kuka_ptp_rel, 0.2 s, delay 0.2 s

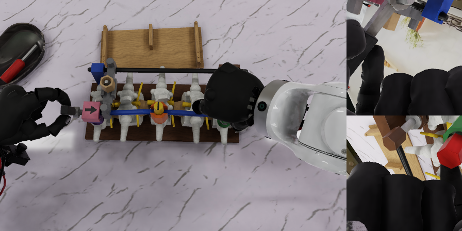R joints -34 -31 1 -121 -59 0 22, 373 -85 136, 0 0 -100, -76 -65 0, 25, tips -16 -125 207, -7 -154 200, -24 -125 103, -9 -127 94, 10 -120 89. L joints 101 -42 -66 -81 44 -41 49, 371 201 149, 2 -97 -23, 90 -8 42, 11, tips 3 150 190, 4 160 183, -15 136 94, 0 135 82, 16 127 79. Camera 151 -2 700, 35 2 -93, 0 -100 -2

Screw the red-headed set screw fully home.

R: PTP_REL {A1 1.40, A2 -0.45, A3 -0.48, A4 2.67, A5 -2.37, A6 -5.66, A7 -5.16}
R: GRIP(28.5)
L: PTP_REL {A1 -0.21, A2 -0.01, A3 -0.11, A4 0.10, A5 -0.02, A6 -0.13, A7 0.14}
L: GRIP(0.0)
